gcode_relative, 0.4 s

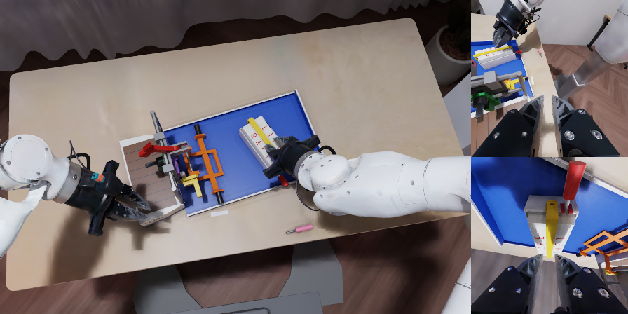R 495 -121 94, 65 28 -70, -44 90 -5, 19. L 345 184 199, -28 -64 -71, -96 22 18, 10. Camera 172 15 999, 31 -4 -95, -14 -99 0

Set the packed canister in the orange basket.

T1 G91 G1 X20.1 Y-41.3 Z21.9 A0.0 B0.0 C0.0 S19.1
T2 G91 G1 X12.5 Y-32.3 Z26.8 A3.5 B1.4 C15.7 S10.6
